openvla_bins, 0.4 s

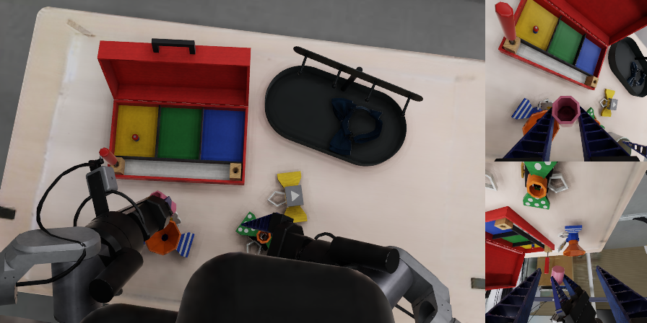R -4 153 1061, -66 -7 75, -30 94 -17, 81. L -148 74 1076, 25 -32 91, 85 -38 -37, 34. Camera 1222, 0 -18 -98

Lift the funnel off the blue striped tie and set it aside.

107 125 134 129 130 126 203 105 105 132 148 92 124 0
